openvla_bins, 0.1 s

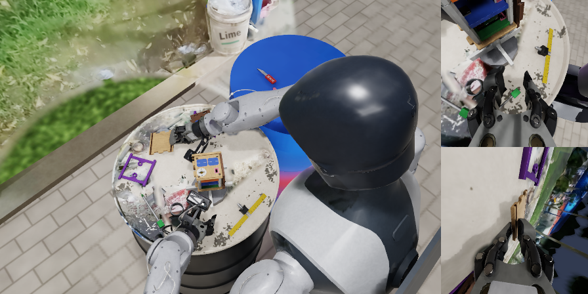R -177 -24 1372, -83 31 47, -56 -42 -71, 12. L -41 216 1193, 39 -32 86, 88 41 -24, 36. Camera 1192, 0 -52 -86

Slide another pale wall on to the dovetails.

127 126 125 128 128 128 9 128 128 128 128 128 128 74
